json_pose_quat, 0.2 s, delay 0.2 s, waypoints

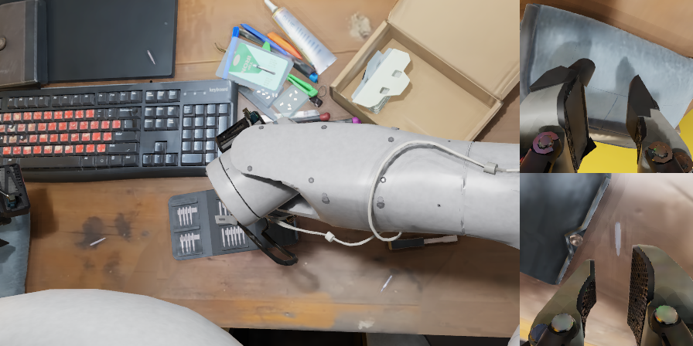R 256 -69 38, 0 0 -100, 59 -81 0, 19. L 191 386 83, 0 0 -100, -90 -43 0, 18. Camera 152 -201 854, 17 23 -96, 5 -97 -23
{"right": {"position": [0.256, -0.069, 0.038], "rotation": [0.000, -0.951, -0.308, -0.001], "gripper": 0.019}, "left": {"position": [0.191, 0.386, 0.083], "rotation": [0.000, 0.845, -0.535, 0.000], "gripper": 0.018}}

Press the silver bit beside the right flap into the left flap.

{"right": {"position": [0.258, -0.074, 0.028], "rotation": [0.002, -0.949, -0.316, -0.001], "gripper": 0.018}, "left": {"rotation": [0.002, 0.847, -0.531, 0.003]}}
